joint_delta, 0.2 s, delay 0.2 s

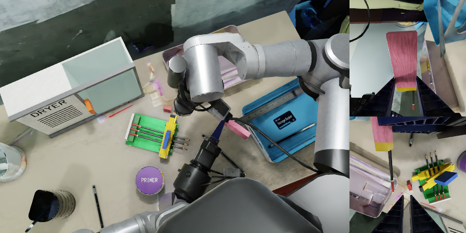R joints -69 -62 54 -113 -79 90 132, 359 -170 171, 1 0 -100, -40 92 0, 14. L joints -42 18 -92 -94 -80 41 65, 259 -232 158, 44 -90 0, 0 0 -100, 40. Camera 172 -11 982, 21 -13 -97, -53 -85 0

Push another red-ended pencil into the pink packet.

R472597537579538495460499 L500500500501499500499460
